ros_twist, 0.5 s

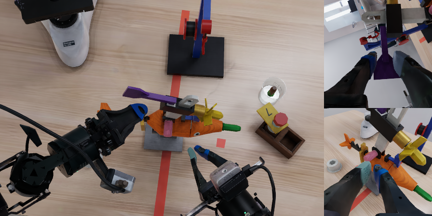R 223 -55 184, 74 64 -22, 66 -75 2, 6. L 265 45 250, 67 -69 -27, 0 37 -93, 22. Camera 56 -18 910, 31 4 -95, 12 -99 0

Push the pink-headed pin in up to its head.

right_twist: {linear: {x: 0.012, y: 0.072, z: -0.070}, angular: {x: 0.03, y: -0.04, z: -0.04}}
right_gripper: {position: 0.000}
left_twist: {linear: {x: -0.005, y: 0.086, z: -0.180}, angular: {x: -0.44, y: 0.26, z: 0.53}}
left_gripper: {position: 0.041}
